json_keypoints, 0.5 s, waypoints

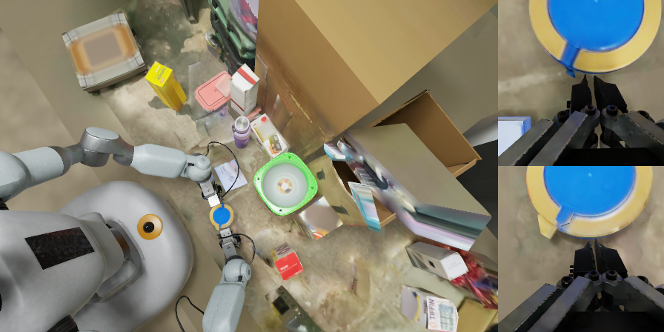R 320 -175 19, 14 51 -85, 96 -27 0, 4. L 353 -53 18, -10 -43 -90, -97 24 0, 6. Camera 434 -171 1361, 10 13 -99, 81 -59 1
{"right": {"points": [302.6, -236.2, 121.0, 308.0, -172.2, 18.9, 331.1, -178.6, 18.9]}, "left": {"points": [365.5, -1.2, 125.2, 340.4, -49.6, 17.5, 365.7, -55.7, 17.6]}}

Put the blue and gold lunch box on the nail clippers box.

{"right": {"points": [303.7, -220.7, 163.7, 308.5, -154.5, 63.0, 331.9, -160.7, 62.9]}, "left": {"points": [360.1, -12.8, 167.9, 333.3, -63.4, 61.6, 358.4, -70.0, 61.6]}}
